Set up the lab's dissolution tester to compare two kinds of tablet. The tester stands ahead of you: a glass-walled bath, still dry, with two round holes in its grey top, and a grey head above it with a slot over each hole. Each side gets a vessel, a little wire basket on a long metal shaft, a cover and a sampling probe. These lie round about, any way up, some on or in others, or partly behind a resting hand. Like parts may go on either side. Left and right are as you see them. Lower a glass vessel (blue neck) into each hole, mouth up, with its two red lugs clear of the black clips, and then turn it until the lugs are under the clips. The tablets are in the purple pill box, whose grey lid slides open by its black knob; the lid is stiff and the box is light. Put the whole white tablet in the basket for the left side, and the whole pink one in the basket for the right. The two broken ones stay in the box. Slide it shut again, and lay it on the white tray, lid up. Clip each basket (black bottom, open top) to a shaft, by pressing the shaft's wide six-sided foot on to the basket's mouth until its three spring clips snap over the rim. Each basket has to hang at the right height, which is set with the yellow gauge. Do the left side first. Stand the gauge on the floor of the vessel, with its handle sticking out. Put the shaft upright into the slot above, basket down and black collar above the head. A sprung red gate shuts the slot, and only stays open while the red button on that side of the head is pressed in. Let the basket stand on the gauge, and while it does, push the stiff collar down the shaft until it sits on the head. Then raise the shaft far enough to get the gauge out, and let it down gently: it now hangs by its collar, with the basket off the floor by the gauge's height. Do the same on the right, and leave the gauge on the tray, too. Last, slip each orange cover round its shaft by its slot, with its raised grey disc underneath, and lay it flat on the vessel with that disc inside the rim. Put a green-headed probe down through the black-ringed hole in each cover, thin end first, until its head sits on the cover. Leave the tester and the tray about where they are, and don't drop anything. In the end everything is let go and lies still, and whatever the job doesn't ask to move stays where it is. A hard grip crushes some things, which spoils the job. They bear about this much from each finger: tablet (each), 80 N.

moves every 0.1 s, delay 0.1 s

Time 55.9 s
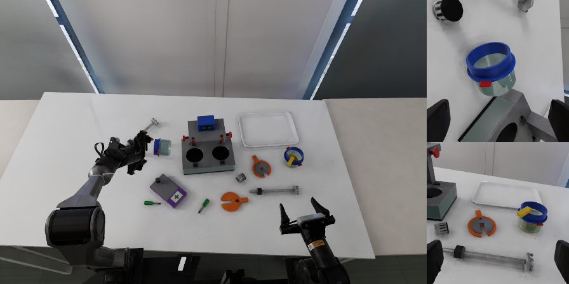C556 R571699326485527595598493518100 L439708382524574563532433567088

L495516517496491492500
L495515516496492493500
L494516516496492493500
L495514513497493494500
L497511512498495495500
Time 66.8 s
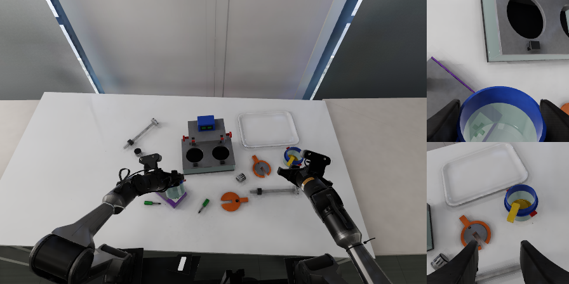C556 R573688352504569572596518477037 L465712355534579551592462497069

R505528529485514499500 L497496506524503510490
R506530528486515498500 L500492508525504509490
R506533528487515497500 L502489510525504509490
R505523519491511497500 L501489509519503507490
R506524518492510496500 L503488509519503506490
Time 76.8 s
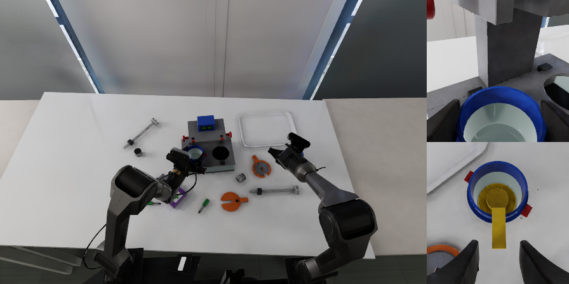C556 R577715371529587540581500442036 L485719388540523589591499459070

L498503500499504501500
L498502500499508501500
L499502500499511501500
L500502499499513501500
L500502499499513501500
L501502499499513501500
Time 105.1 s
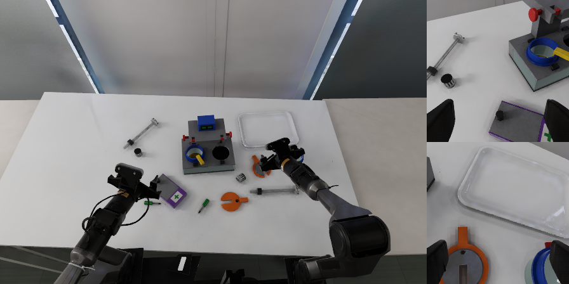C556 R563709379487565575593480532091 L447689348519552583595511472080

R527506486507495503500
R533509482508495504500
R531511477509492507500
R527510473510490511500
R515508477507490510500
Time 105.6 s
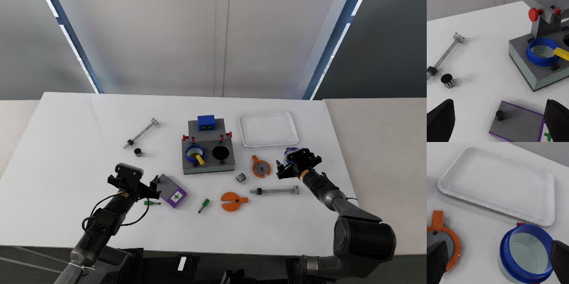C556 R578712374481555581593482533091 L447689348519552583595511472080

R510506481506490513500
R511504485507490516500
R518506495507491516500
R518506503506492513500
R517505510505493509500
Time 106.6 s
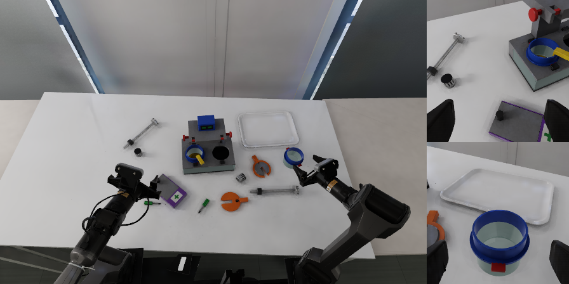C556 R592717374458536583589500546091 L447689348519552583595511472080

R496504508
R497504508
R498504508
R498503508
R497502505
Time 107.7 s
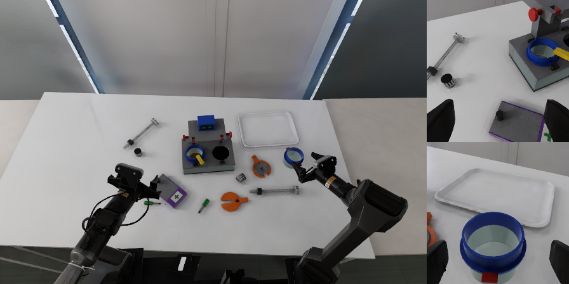C556 R592719378456535583588500547091 L447689348519552583595511472080

hold
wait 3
R494504506501499500500
R489507512500498501500
R487508517
R489506519
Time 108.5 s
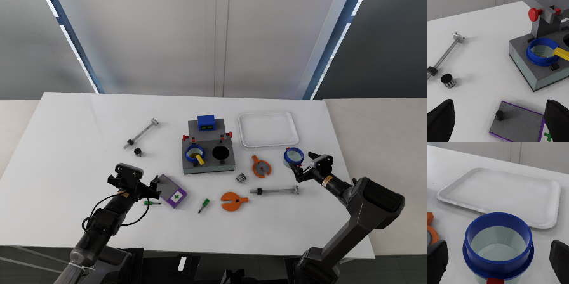C556 R589721380455535582588501548091 L447689348519552583595511472080

R492504516
R495503514501500499500
R497503511
R498502510
R499501507501500499495
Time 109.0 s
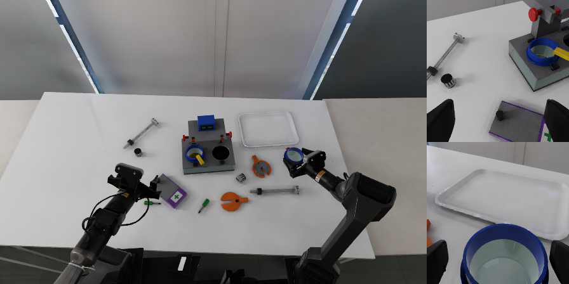C556 R585723386453535581587502549091 L447689348519552583595511472080

R500500505501500500495
R501499503500500500491
R501499503500500500493
R501498503501500500491
R501498502501500499494
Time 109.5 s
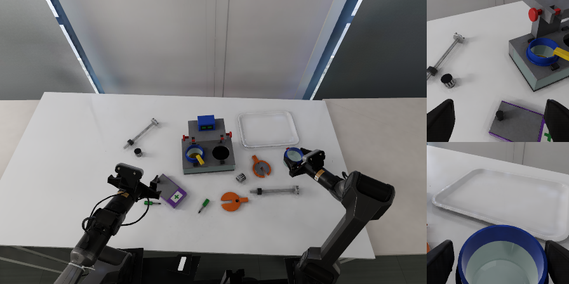C556 R585724387454535582587501549079 L447689348519552583595511472080

R501499501500500500480
R501499501500500500482
R500500501500500500488
R500500501500500500488
R500499500500500500489
R500489500
R500479500
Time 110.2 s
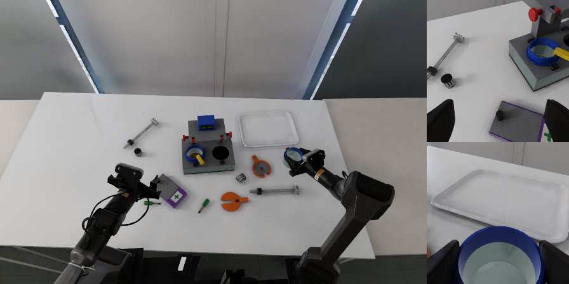C556 R586723387454535582587501549070 L447689348519552583595511472080

R500481500
R498484500
R498490500
R498492500
R498492500
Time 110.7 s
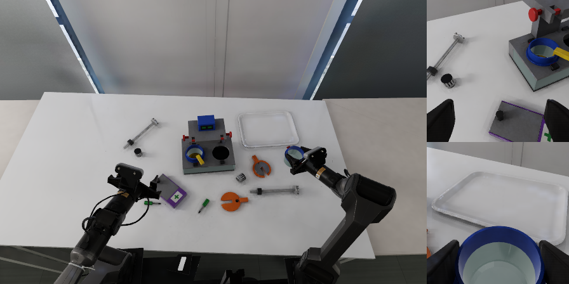C556 R586721387454536581588502548070 L447689348519552583595511472080

R498492500
R498493500
R499495500
R499496500
R499498500
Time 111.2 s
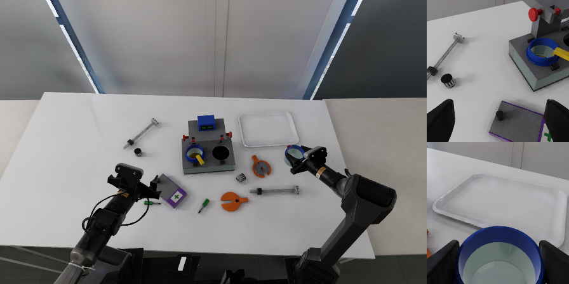C556 R586719387454536581587501549070 L447689348519552583595511472080

R499498500
hold
hold
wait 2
R492489497
R484479494
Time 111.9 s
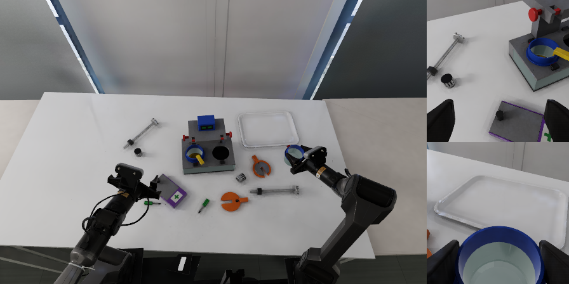C556 R585718387454535582587501549070 L447689348519552583595511472080

R472479488
R465486484
R463492483498501500490
R477497488
R478498488499501499490
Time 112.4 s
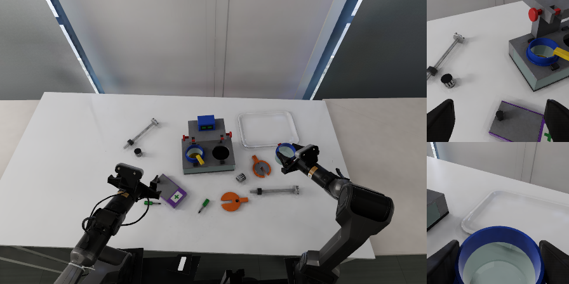C556 R572709383451533581586501551070 L447689348519552583595511472080

R475498486
R468496483499500499490
R476499488
R477499488499500499490
R474499486498500498490
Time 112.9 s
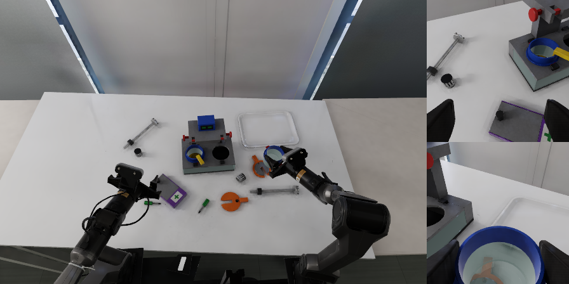C556 R560705378449532580585500553070 L447689348519552583595511472080

R467499482498499498490
R477501487
R477501487498499499490
R474500486498498499490
R467500483498497498490
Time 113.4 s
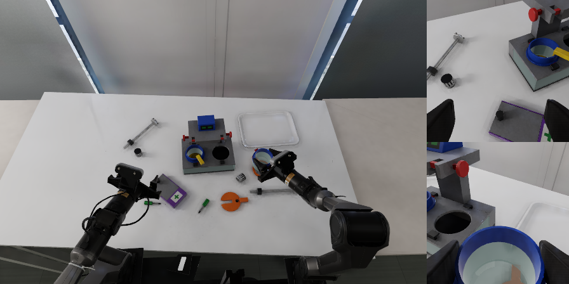C556 R547703372447532578583500556070 L447689348519552583595511472080

R477502488
R477501488498498498490
R473500487498497499490
R466499484498496499490
R476501489499497499490
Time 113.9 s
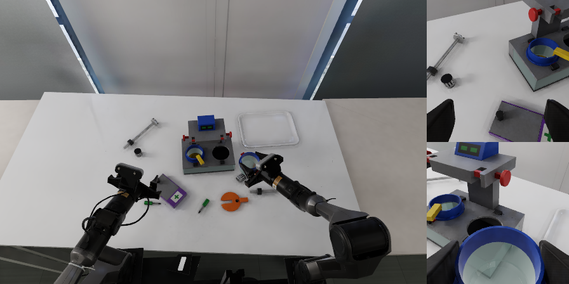C556 R534701367441533574578500562070 L447689348519552583595511472080

R475501493498497499490
R470500496498496499490
R476501498498497499490
R483505509
R489511520499500499490
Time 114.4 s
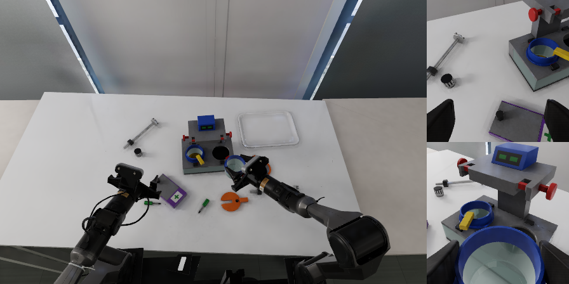C556 R521699363436533569574501568070 L447689348519552583595511472080

R490513529
R491512532
R491508532
R490506530
R489505528
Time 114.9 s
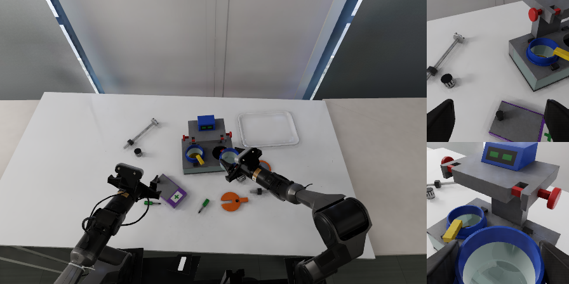C556 R517702374436533569574502567070 L447689348519552583595511472080

R488506527
R489508524
R490509522
R493509514
R494509512
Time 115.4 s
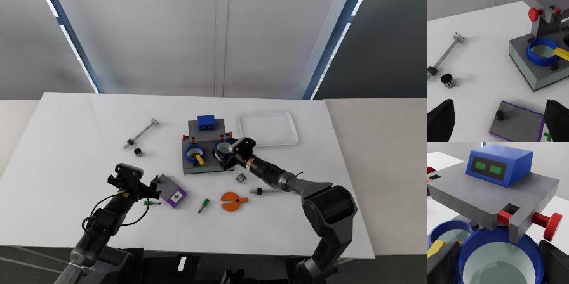C556 R512703384436533570574501567070 L447689348519552583595511472080

R494507511500500499490
R495506511
R495505510501500500490
R496504510
R495503510502500501490
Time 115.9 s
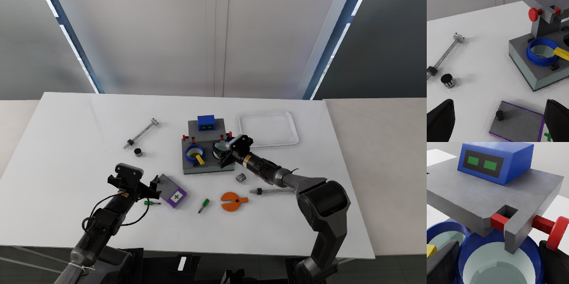C556 R511705387436533569574502567070 L447689348519552583595511472080

R496502508
R498502506504500502490
R499501505506500503490
R500502504507500504490
R501503502507501504490
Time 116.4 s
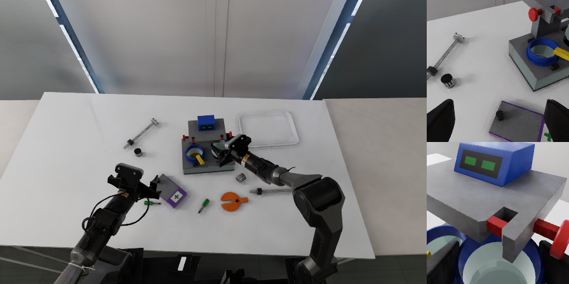C556 R509706390435529570574501568070 L447689348519552583595511472080

R502503501505501503490
R502503501
R502504501
R502505501
R502504501
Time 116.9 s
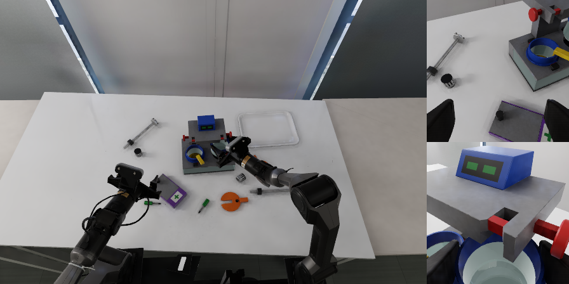C556 R509706390434523572574500568070 L447689348519552583595511472080

R502504500
R502504500
R501503500
R501502500
hold
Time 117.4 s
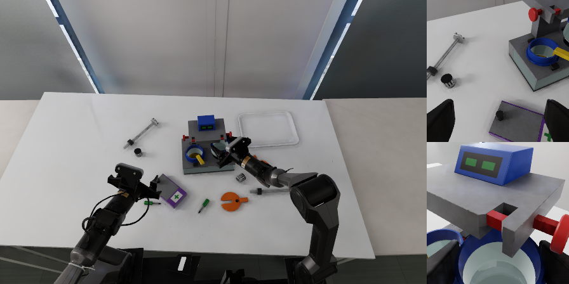C556 R509707390434523572574500567070 L447689348519552583595511472080

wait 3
R501503501499500500490
R502505501498501499490
R503508501
R503509501
R504510499497501499490
R504509498
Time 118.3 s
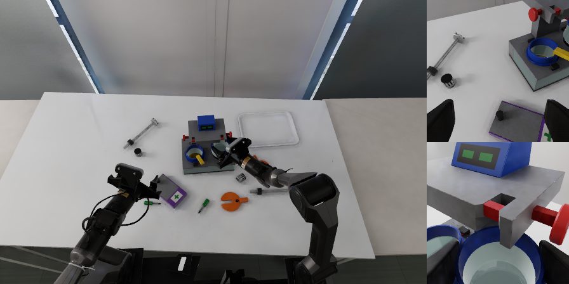C556 R510709390435524572574500567070 L447689348519552583595511472080

R503506498498500499490
R502506498
R501507499498500499490
R500508500
R500510501
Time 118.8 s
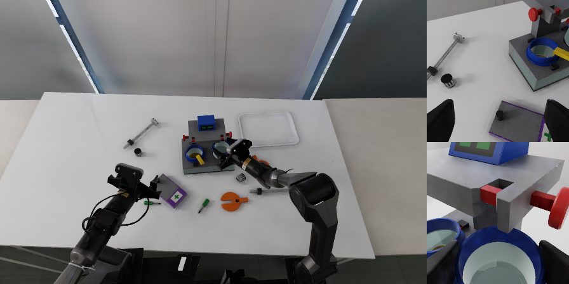C556 R511711389435526572574501567070 L447689348519552583595511472080

R500512501497500499490
R500510501
R500508501
R500506501
R500506500
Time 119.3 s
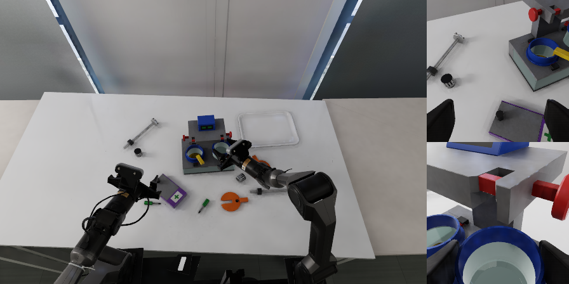C556 R511712389435527571574501567070 L447689348519552583595511472080

R500505500
R500505500
R500505500
R500504500
R500503500
R500502499
R500502499
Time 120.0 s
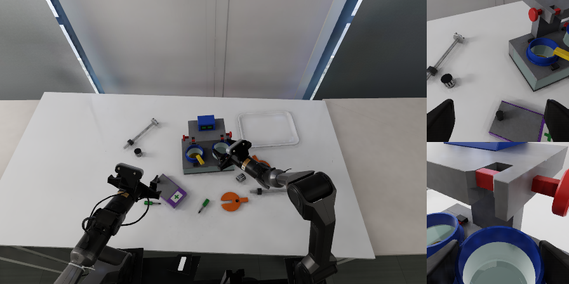C556 R511713390436528571575502567070 L447689348519552583595511472080

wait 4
R499506499498500497490
R498511499496500496490
R498510499496499496490
R499512499497500497490
R499513499498500497490
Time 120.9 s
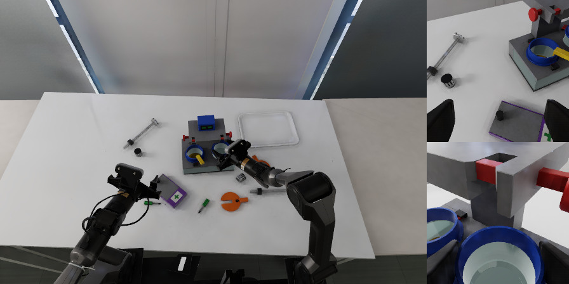C556 R510715390437531571575501567070 L447689348519552583595511472080

R499514499
R499512499
R499510499
R499509499
R499508500
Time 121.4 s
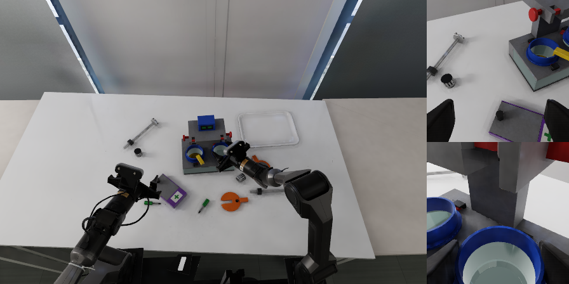C556 R510719390437534570574501567070 L447689348519552583595511472080

R499508500
R499505499
R500503499
R499503499
R500503499
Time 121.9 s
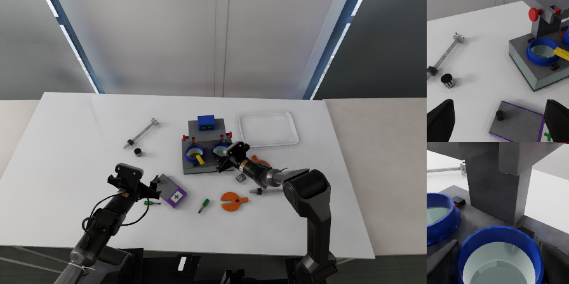C556 R510720390437534570575501567070 L447689348519552583595511472080

R500503499
R500503499
R500503499
R500503499
R500503499
R500503499
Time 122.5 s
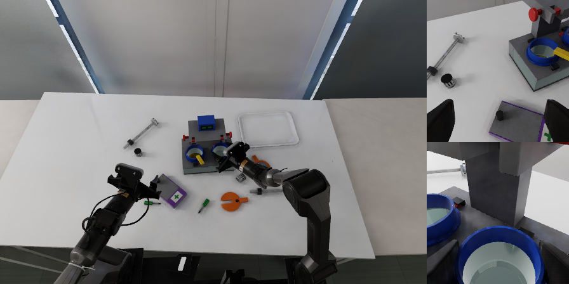C556 R510720390437533570575501567070 L447689348519552583595511472080

R500503499
R500503499
R500503499
R500503499499500499508
R500502499
R500503499
R500502499
R500502500
R501502500499504500500
R501502500499508500500
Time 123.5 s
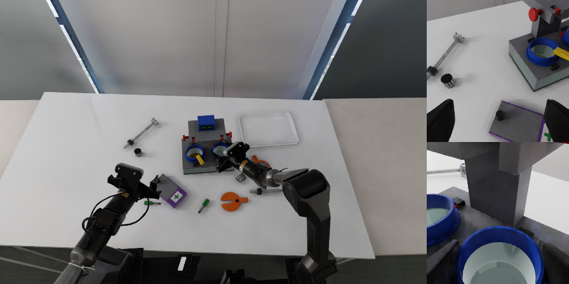C556 R510720390437533571575501566070 L447689348519552583595511472080

R502502500499512499500
R502502500499514499500
R502502500499514500500
R502502500499514500500
R502501500498513500500
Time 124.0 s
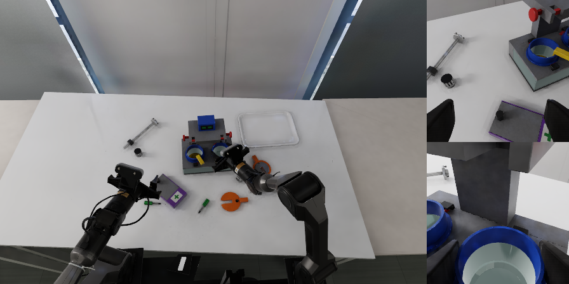C556 R510720390449532580584501553070 L447689348519552583595511472080

R501501500498513500500
R501502501498513500500
R501501501499514500500
R501501501499514500500
R501501501499514500500
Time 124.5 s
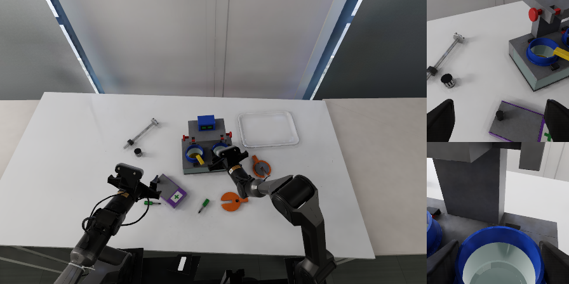C556 R510720390465533588593501537070 L447689348519552583595511472080

R501501501499514501500
R501501501499514501500
R501501501499509501500
R500501501499505501500
hold
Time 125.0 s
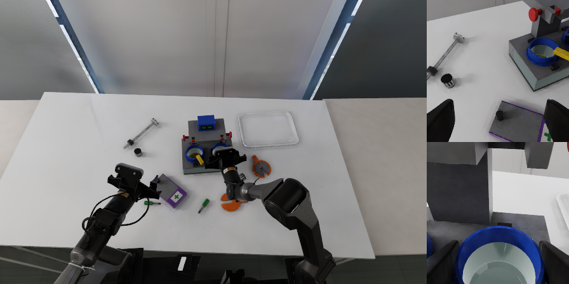C556 R511720390480533592598501521070 L447689348519552583595511472080

hold
hold
hold
R499501501500501501514
R499501500500500501511
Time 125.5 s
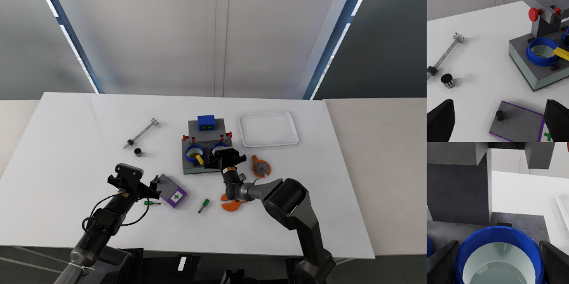C556 R511721390480534592598501521072 L447689348519552583595511472080

R499496501501500501505
R499493501
R499494501
R499494501
R499494501
R499495501
R499495501
R499495501
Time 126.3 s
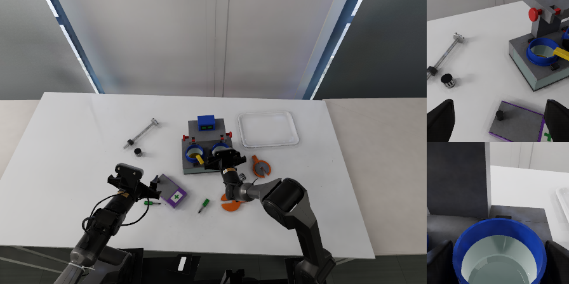C556 R511723390481535592598501520081 L447689348519552583595511472080

R499495501
R500496501
R500496501
R500496501
R500496501
R500497501
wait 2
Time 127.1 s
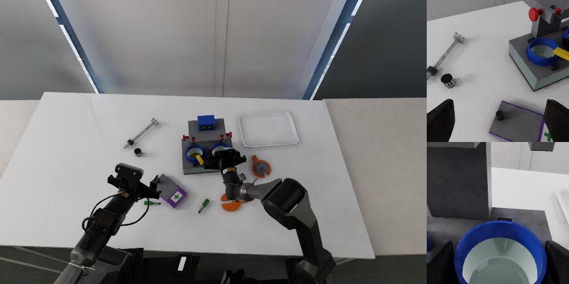C556 R511722390481535592598501520081 L447689348519552583595511472080

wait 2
R502490489
R505480479
R509478468
R512482462
R513489466
